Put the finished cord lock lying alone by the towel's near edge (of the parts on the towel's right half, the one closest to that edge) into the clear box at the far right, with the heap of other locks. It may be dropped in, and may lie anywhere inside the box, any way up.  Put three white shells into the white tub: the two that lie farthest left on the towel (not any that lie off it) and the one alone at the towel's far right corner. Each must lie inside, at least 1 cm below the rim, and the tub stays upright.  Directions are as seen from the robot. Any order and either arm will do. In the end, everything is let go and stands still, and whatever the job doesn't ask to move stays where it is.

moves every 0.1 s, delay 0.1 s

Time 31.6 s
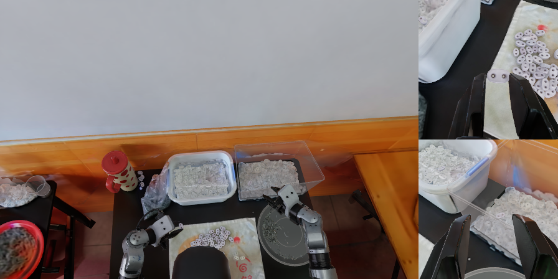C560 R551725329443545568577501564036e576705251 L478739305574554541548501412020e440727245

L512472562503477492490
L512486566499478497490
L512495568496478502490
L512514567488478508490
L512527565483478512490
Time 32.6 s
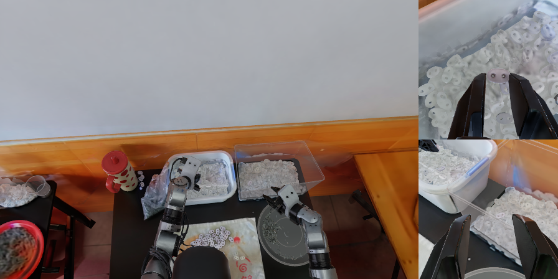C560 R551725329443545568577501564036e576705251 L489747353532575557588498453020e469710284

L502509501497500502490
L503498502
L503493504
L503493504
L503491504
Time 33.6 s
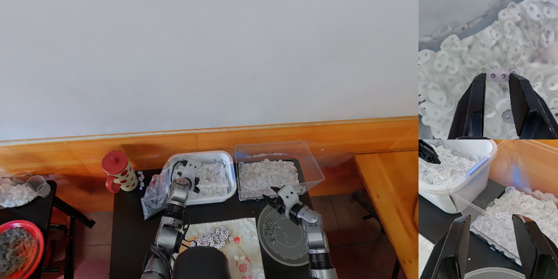C560 R551725329443545568577501564036e576705251 L488754352528580553589498455020e470707286

L504491504
L504491504
L504492504
L503492504
L503492505
L503492505502502501517
L503491504502502501517
L503490505502501501514
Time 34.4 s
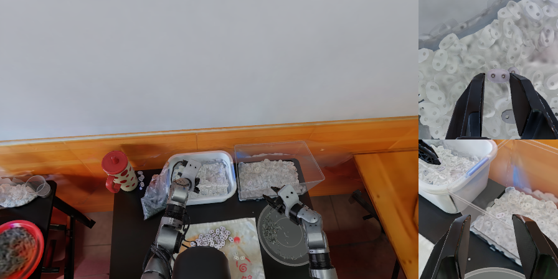C560 R551725329443545568577501564036e576705251 L488754352528580553589498455028e470707286

L503489506
L502491505
L503491505
L503490505503502500500
L503490505503501500500
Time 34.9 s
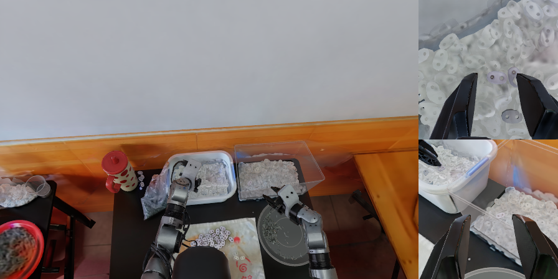C560 R551725329443545568577501564036e576705251 L488754352528581552589498455036e470707286

L503490505503501501500
L502478505508502499500
L503467504512503496500
L504448498522509491500
L502437491528513488500
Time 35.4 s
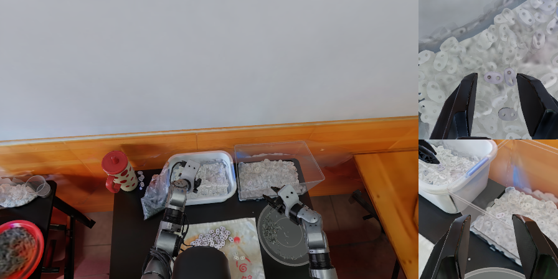C560 R551725329443545568577501564036e576705251 L489750351533575557589496454036e468713282

L503439474530519486500
L508444460529525484500
L509460443522526486500
L510471433517526489500
L506488429509521495500
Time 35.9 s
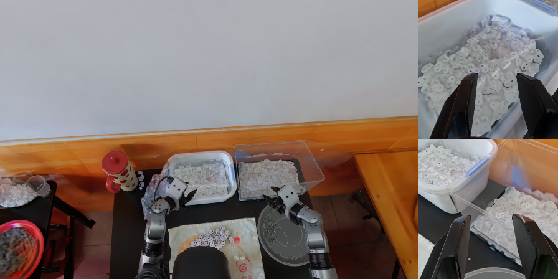C560 R551725329443545568577501564036e576705251 L486736333563546563572496431036e455727264

L505499429504519501500
L503510431499516506500
L502517432497514510500
L502524433494513513500
L501528435493512516500
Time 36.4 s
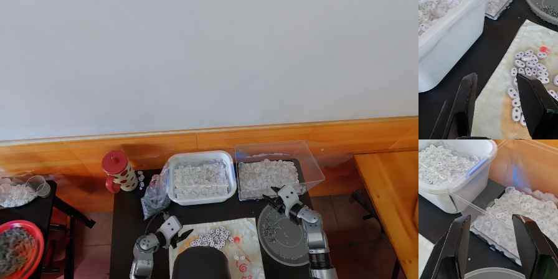C560 R551725329443545568577501564036e576705251 L485743300573552545554496416036e445730238

L500532439492511519500
L500536441492511520500
L501532455493509518500
L501528468494508515500
L502516484497505508500
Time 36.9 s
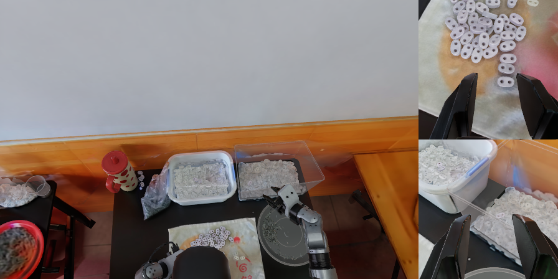C560 R551725329443545568577501564036e576705251 L483758275561575526542498409036e439722222

L501509491498502504500
L500504496
L500502497
L500501498
L500501498
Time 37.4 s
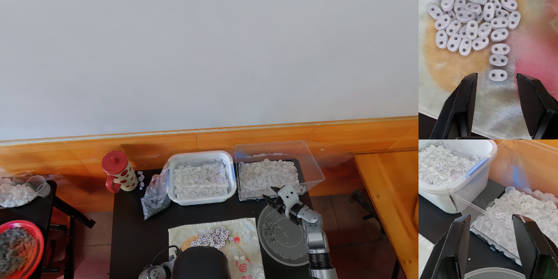C560 R551725329443545568577501564036e576705251 L483761272557579524539499408036e438721222

L500501498
L501501498
L501501498
L501501498
L500501498
hold
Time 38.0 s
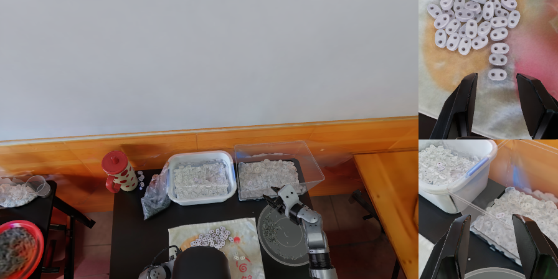C560 R551725329443545568577501564036e576705251 L483761272557579523539499408036e438721222

L502506499
L504513499
L505516499
L504514499
L502510499
L502508499
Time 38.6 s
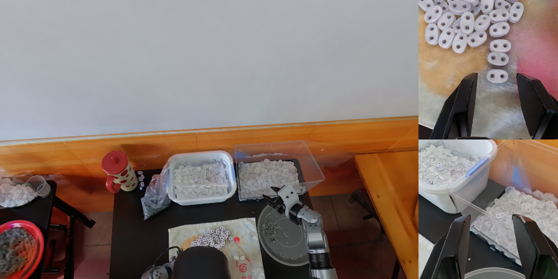C560 R551725329443545568577501564036e576705251 L484766272556579523540499408036e439722221

L502504499
L502502499
L502500499
L502500499
L502500499
L502500499
L502500499
L502500499
L502500499
L502500499
hold
